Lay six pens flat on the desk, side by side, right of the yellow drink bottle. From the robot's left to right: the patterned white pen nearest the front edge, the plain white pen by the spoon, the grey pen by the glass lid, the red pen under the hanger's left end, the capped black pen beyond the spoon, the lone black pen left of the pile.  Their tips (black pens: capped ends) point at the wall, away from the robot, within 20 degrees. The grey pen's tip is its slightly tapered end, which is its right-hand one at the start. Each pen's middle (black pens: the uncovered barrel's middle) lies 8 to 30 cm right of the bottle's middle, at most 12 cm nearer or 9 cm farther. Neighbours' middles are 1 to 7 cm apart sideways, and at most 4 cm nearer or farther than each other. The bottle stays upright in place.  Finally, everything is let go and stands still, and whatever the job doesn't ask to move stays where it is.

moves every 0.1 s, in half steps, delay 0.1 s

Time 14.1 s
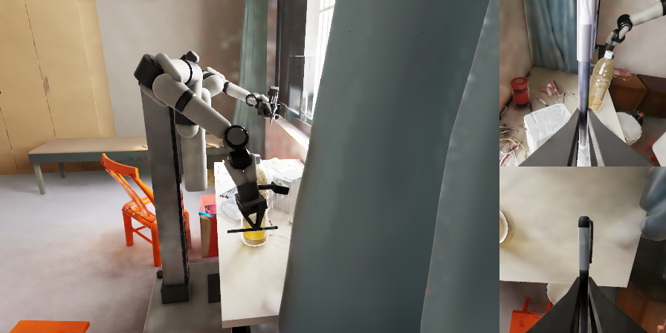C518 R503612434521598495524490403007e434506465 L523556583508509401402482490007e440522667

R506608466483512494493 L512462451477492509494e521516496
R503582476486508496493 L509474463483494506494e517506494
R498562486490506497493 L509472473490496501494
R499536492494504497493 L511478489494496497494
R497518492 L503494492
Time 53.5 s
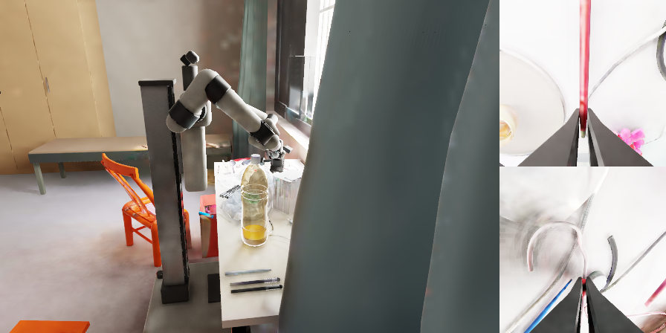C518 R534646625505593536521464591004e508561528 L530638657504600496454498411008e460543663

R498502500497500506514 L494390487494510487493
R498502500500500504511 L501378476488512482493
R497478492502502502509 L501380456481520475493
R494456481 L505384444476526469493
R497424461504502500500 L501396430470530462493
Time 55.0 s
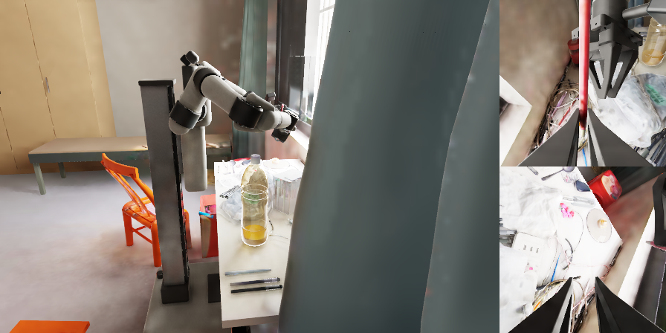C518 R529579587484558580553437557026e492533475 L532568600536534413407520469008e436516664

R498366403553518543500e420462442 L504424406463538457493
R498374415550518538500e429466457 L503430414466534462493
R493388427544514538500 L501440424470530466493
R488414464533510530500 L501454446479520475493
R491430495526508521500 L501466460484514482493
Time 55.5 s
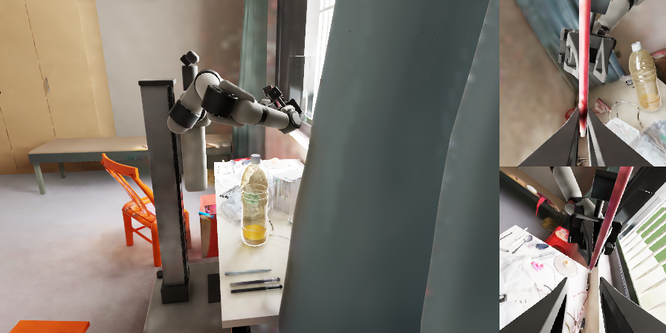C518 R530546567485512598580444519031e476524463 L532551579514499401411544487008e449532666

R486456531517504512500 L502480480491508489493
R490472549509502505500 L503490490495504493493
R490488551 L502494498
R488494545 L502496500
R493498527 L502496500
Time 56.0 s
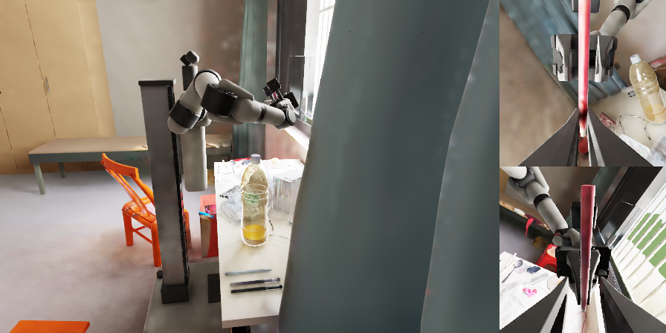C518 R528538574487501599585449511031e476523463 L532548575508493401414549489007e454538666

R494498515 L502496500
R497498508 L502496500
R498498504 L502496500
R498498504500500500469 L502496500
R498500504500500500469 L502496500
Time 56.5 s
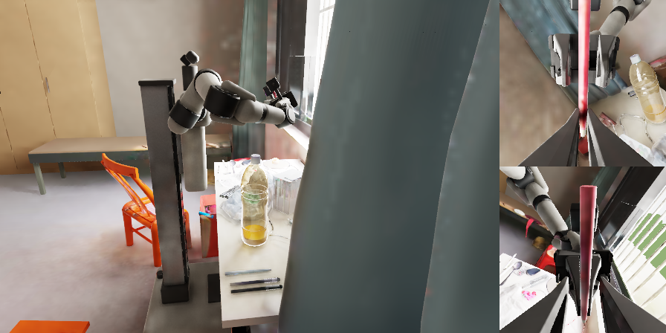C518 R527538576487500599585449512017e477524464 L532547575508492401414549489007e454538666

R498500504500500500483
R496498501500500500493
R496498501500500500493
R496498503500500500493
R496498503
R496498503
R496498503
R496498503
R496498503
R496498503
R496500501
R496500501
R496500501 L500500500500500500518
R496500501 L500500500500500500518
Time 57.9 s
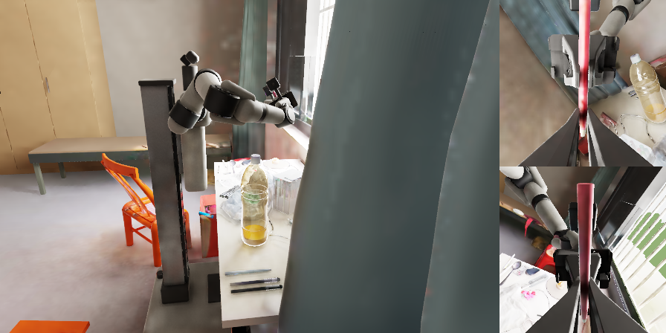C518 R527538576487500599586450511008e477524464 L532547575508493401414550489010e454538666

L500500500500500500514
hold
R504502499
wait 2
R502500496 L500502504
R503500494 L500502504
R504502480496500498493 L496504514502500500500
R504502468494500497493 L493506525504500500500
R503506440485500490493 L484516546512496503500
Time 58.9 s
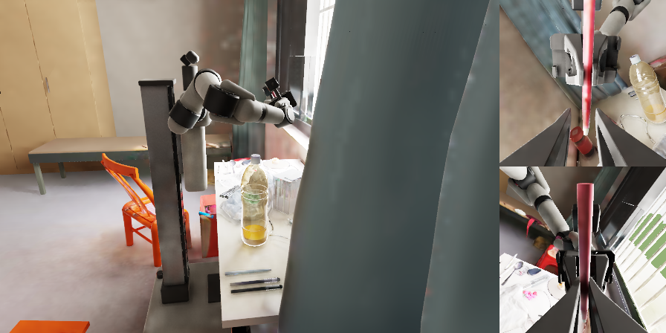C518 R526539574486503599585449513008e474521463 L531547576508493401414550490024e451535666

R504506420480502485493 L477526560515494506500
R505510394466502478493 L462542576525492511500
R499514377457502471493 L448552580530492516500
R497516363446502463493 L442562592536488517500
R493520356440500460493 L438564593540486517500
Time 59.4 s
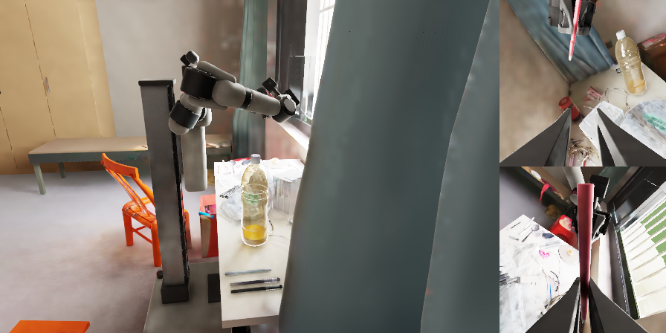C518 R525542549489535593572439532008e458509462 L523558595516515402410543492024e439521665

R494518354439500458492 L434566595542486517500
R492520354439502458492 L432566594542488517500
R490520354438502460492 L432566594542488517500
R492518354438502460492 L432566594542486517500
R490516354440498462493 L434564597542486517500
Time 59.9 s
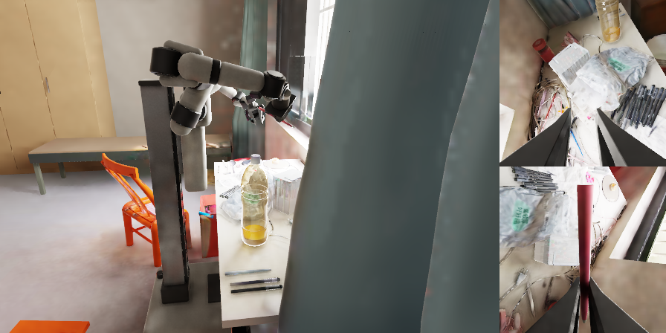C518 R523549517507576564551442564008e441499465 L508574616520548415405532496024e427505659

R488514355440496464492 L436564597542484519500
R486520355439496472492 L438566597544484520500
R481524357440494479492 L435566601544484518500
R477534358445490489493 L435564599542484517500
R473540360446488495492 L433566601542484519500
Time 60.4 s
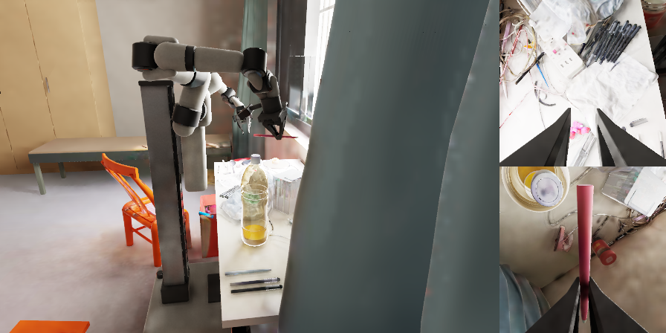C518 R518558476527596512533480592008e428497469 L490592641518581444402518495024e421496652

R471558376454488500492 L433564599542484519500
R469570391461488505493 L430566596540484519500e509486489
R469590412475486509492 L432566592538486517500e517492496
R469604422485484510492 L433568588536486519500
R465622439494484513493 L444566576531488514500
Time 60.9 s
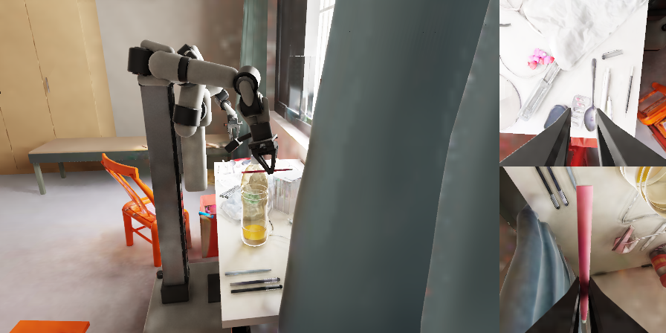C518 R509578447522596484521511597008e429500468 L475609665509597477401507487024e422494650

R466632449498484516492 L446570564525490513500
R464644463504482515492 L457572555519494510500
R466648468506480513492 L465574542513496508500
R469648476507478511492 L467574536509496505500
R474646483507476509493 L468574530507496505500
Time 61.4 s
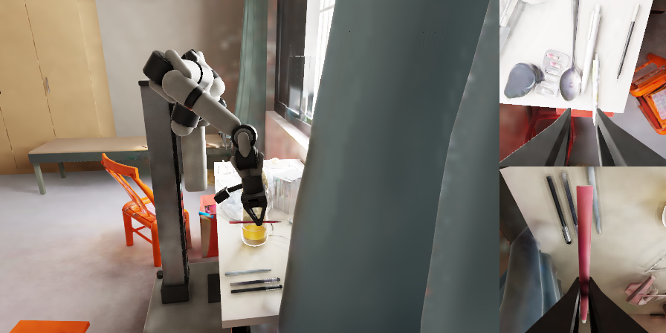C518 R502609437516598488505511599008e440505464 L466624679504600494402502482024e427500655

R475632493507478507493 L475564527505496505500
R474618495507482507493 L477556521505498505500
R482588496507488505493 L482542518506498503500
R486566498505490505493 L486532512
R490536501502494502493 L491518507
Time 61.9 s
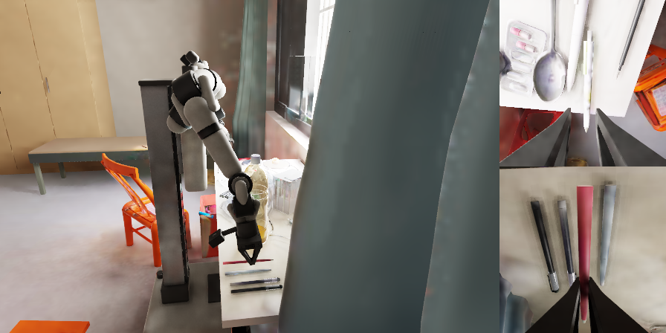C518 R497639434513599496489506599008e457517460 L461638685501600499402501479024e431509661

R496518500 L493508505
R498506498 L498502502
hold
hold
hold
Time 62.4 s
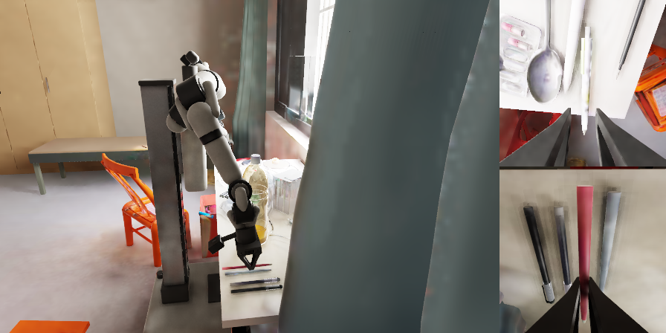C518 R496640434513599496487506599008e459519460 L460639685501600499402501479024e431510661

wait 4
R500502500 L498504502
R500504500 L496506501
R502512500 L496516500
R502518500 L494524499
R502526502 L494534499
R506530503 L496538500
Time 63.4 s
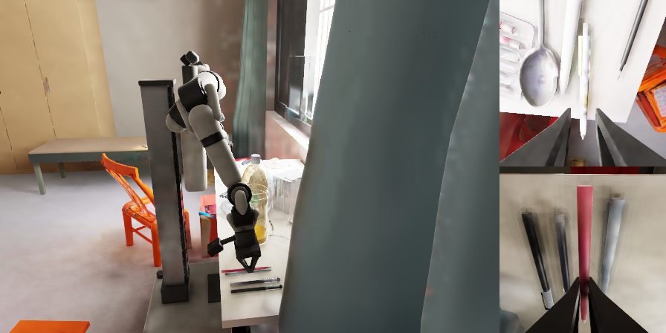C518 R496644433512599496486506599008e461521460 L459643686501600500402501479024e432513663

R506526503 L498532500
R504520500 L502526498
R504510499 L506512501
R504504499 L506506501
R504502500 L506500503
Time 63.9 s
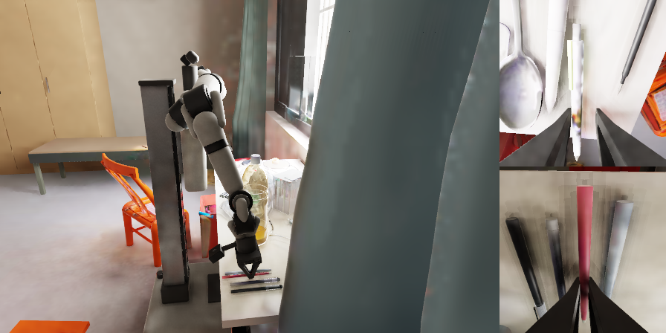C518 R496648434512599497486505599008e464525460 L458649686500600499402500479024e433518664

L504500502
R504500500500502500514 L506498503
R504500499500502500508 L506498503
R504500499500502498506 L506498503
L506498501
L506498501
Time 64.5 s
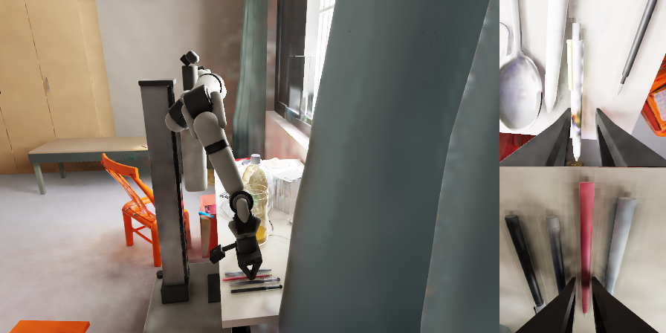C518 R497648433512599496486505599016e464525460 L458649686500600499402500479024e433518664

L504500500
hold
hold
hold
hold
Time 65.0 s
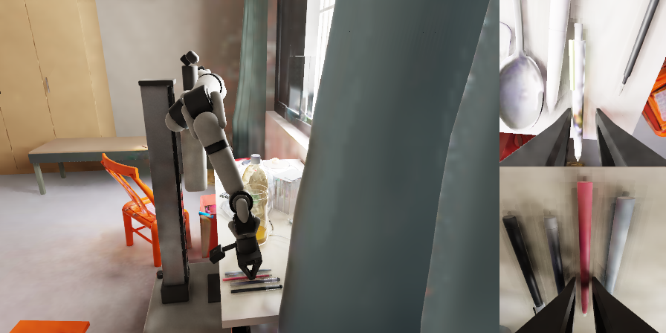C518 R497648434512599497487505599016e464525460 L458649686501600499402500479024e433518664

hold
hold
hold
R500498500 L500500500500500502476
R500496500 L500500500500500502476
R500484500 L498500500500500502490
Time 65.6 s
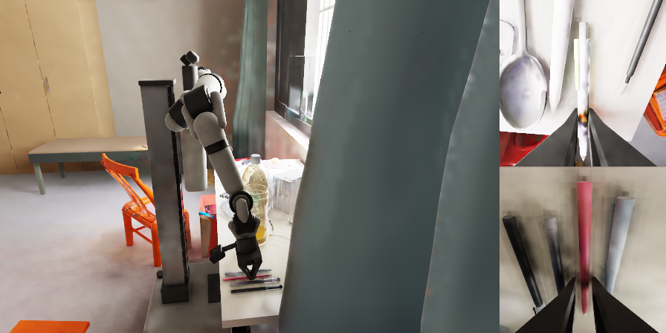C518 R497648434512599497487505599016e463524460 L459649686500600500402500479008e433518665

R500472504 L498500498500500500493
R504444500498504500500 L498498500500500500493
R500424500496508500500 L498496500500500500493
R510394501492512497500 L498486500
R514374504492516497500 L498474498
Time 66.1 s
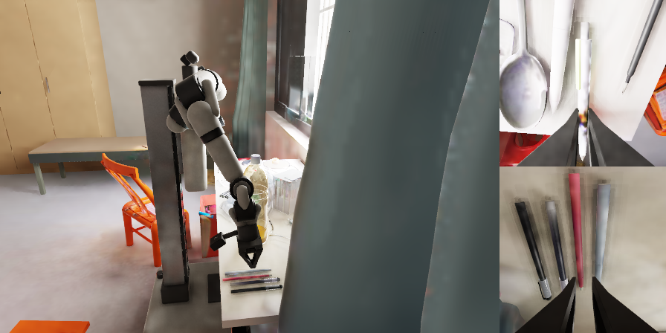C518 R498634436512599495492506599016e455515461 L459649686500600500402500479008e433516664

R523358507493520493500 L501450494498500500493
R527350509491522491500 L501432490496500500493
R530350518493522489500 L509408479492502497493
R531354526495522489500 L514394469489502495493
R532358534496520487500 L526384455485504492493
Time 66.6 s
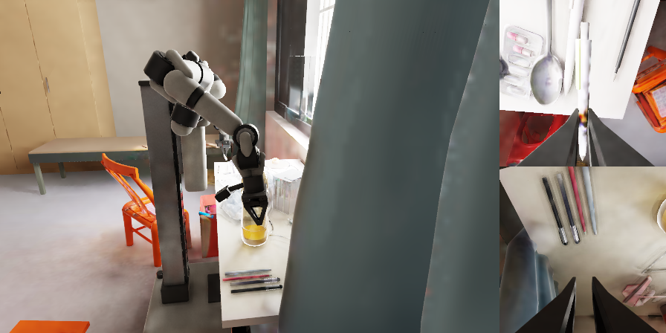C518 R503603440515598488509511599016e438503465 L461634683502600496402501481008e430507659

R535360543498516486500 L529384445481506492493
R534372555504514484500e460476517 L539390426475508487493
R532380564510514485500e472478517 L546398421474508485493
R522408581521516493500 L553404410472510484492
R519424593531514496500 L556408404470510484492
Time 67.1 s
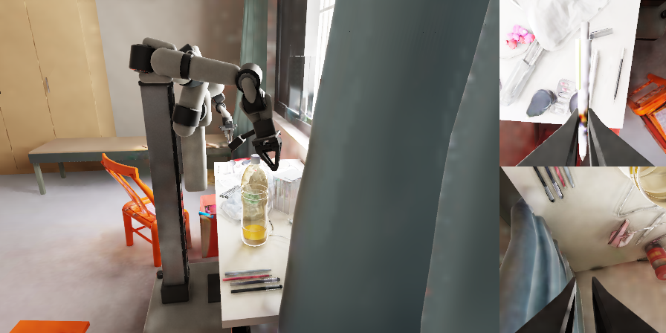C518 R514567457526596491527501596016e428497469 L472606663512595473401508487008e421492648

R524434614541512497500 L557410398466512482492
R521448622548512500500 L557412400466512482492
R519464627553510509516 L557414400468512482492
R519468627557508513516 L557414396468512482492
R517474627558506521510 L555414398466512482492
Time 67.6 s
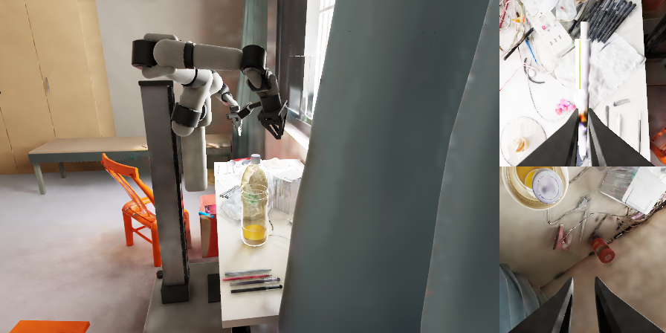C518 R521551489526591532537460584030e431495469 L487585637521580445402520492009e417489644

R513482626557506529500 L555414396466512482492
R511486626556502535500 L557414394466514482492
R509488624556500537500 L556412390466516482492
R509488624558500539500 L556414392466514482492
R509486624558498539500 L554414392466514484492e509542541
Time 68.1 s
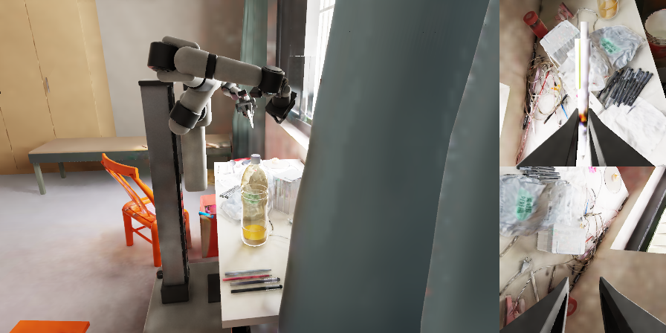C518 R524545520504568574557438554030e444499465 L502564611525557422406533494009e417492648

R509484624558498539500 L555414394464514483492e520552549
R507486624558498539500 L554410392464516481492
R505484624556498537500 L555414396466512482492
R507480620556500535500 L551416395466512484492
R505482609547500530500 L543426409470512484492
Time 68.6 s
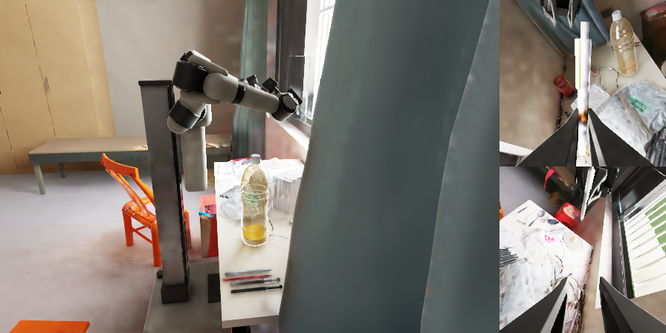C518 R527540550489523597577441523030e460511461 L517543586523528407411545491009e426504658

R502488601537498525500 L536436418473512487492
R499488589526498515500 L527452441479508491492
R496490580519500510500 L521464458485506494492
R492494564507500505500 L513482479492502497492
R490500551 L507488491e511496493
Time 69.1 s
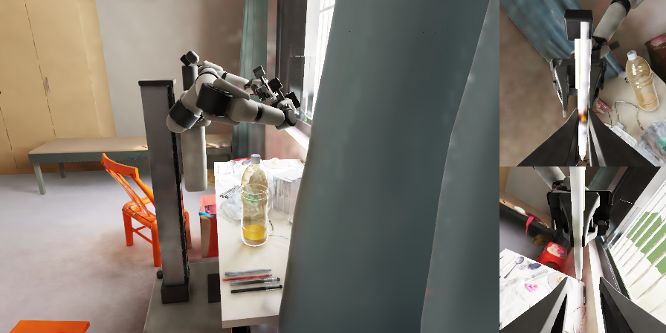C518 R528538570487501599586450511030e473523461 L523532572517512402414551491009e439514664

R494500535 L502494498e501486490
R493496527 L500488498
R496498518 L497488496
R497498510 L496498498
R497500506 L496498498
